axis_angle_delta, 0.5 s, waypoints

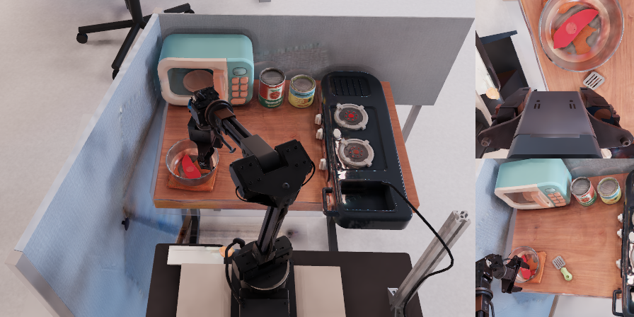R 220 100 137, 0 -3 -100, 97 -26 1, 55. Camera -366 38 889, 61 1 -79, 1 -100 0

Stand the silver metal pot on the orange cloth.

position: 0.0 -0.1 0.4; rotation: 0.85 0.00 -0.53 0.9; gripper: 5.6
